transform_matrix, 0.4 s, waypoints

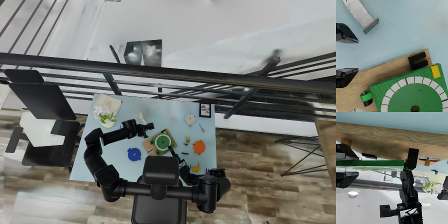R 289 -48 79, 83 56 -10, -2 20 98, 21. L 397 171 59, 6 -29 -96, -96 -29 2, 48. Camera 72 -22 1427, 37 1 -93, 8 -100 2
right matrix: -0.564 -0.022 0.826 0.289 0.806 0.202 0.556 -0.048 -0.179 0.979 -0.096 0.079; gripper: 0.021
left matrix: 0.282 -0.957 0.063 0.397 -0.914 -0.288 -0.287 0.171 0.293 0.024 -0.956 0.059; gripper: 0.048

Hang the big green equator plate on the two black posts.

right matrix: -0.569 0.069 0.819 0.292 0.815 0.177 0.552 -0.049 -0.107 0.982 -0.157 0.071; gripper: 0.022
left matrix: -0.298 -0.952 0.071 0.455 -0.954 0.295 -0.057 0.176 0.033 -0.085 -0.996 0.051; gripper: 0.057
